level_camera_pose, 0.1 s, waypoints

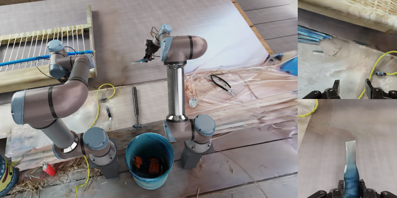R -23 1278 1210, -46 88 -9, -19 0 98, 31. L -474 1113 858, 0 100 0, 88 0 48, 49. Camera 1363, 0 83 55, 100 0 0
R494820552454588491481500598031 L381778465500600500588500548049

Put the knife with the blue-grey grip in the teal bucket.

R494818553453588492481499598000 L381778465500600500588500547050
